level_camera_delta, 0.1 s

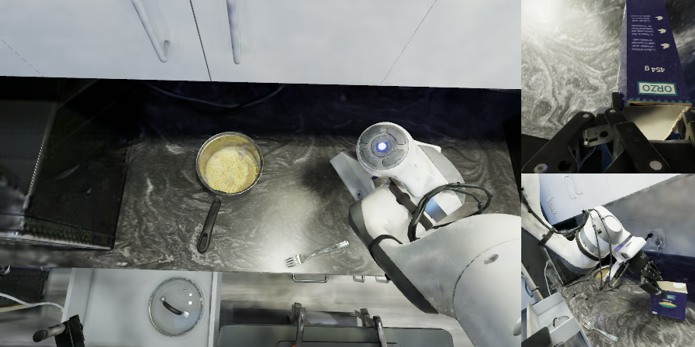R 326 705 251, 43 87 24, -48 -1 88, 44. Camera 842, 0 95 30, 100 0 0

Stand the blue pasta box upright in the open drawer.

R429469467500462510460
